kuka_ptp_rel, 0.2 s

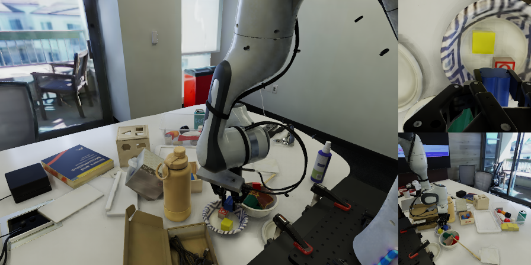R joints 26 37 -9 -142 38 172 52, 399 53 72, -8 -3 -100, 95 30 -8, 36. Camera 31 519 634, 67 -59 -46, -65 -76 3

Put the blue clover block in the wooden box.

PTP_REL {A1 4.11, A2 -3.74, A3 -7.13, A4 1.87, A5 -6.01, A6 -6.59, A7 3.89}
GRIP(0.0)
